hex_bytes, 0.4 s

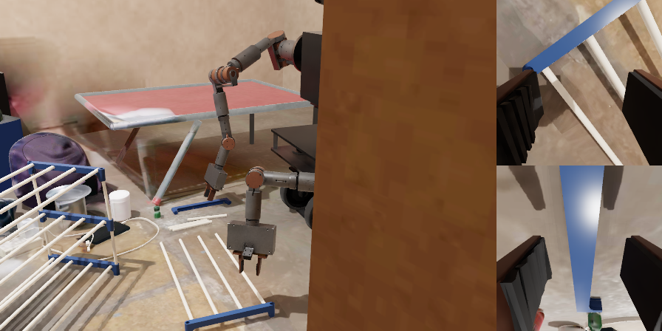R -189 908 2061, -33 93 -15, 40 0 -92, 43. L 5 802 1259, -5 98 -20, -97 0 25, 46. Camera 958, 0 34 94, 100 0 0

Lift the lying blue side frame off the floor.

8107FA83280180080D6D480080080080080080059A
